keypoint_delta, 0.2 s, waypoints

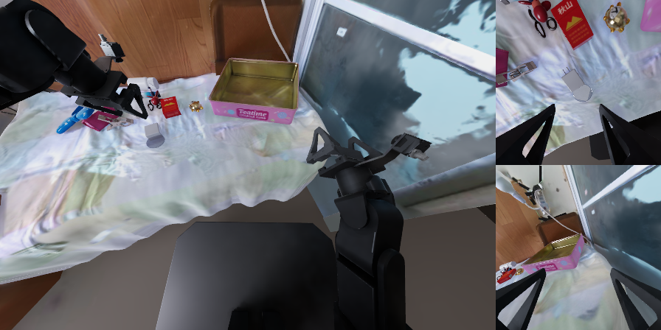R 201 240 214, -1 -2 100, 95 32 2, 99. L -299 236 293, 3 98 21, 99 0 -15, 69. Base. Camera 347, 0 86 51, 100 0 0

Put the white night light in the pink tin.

R500504500501499500501499500 L499504500496500501505500499
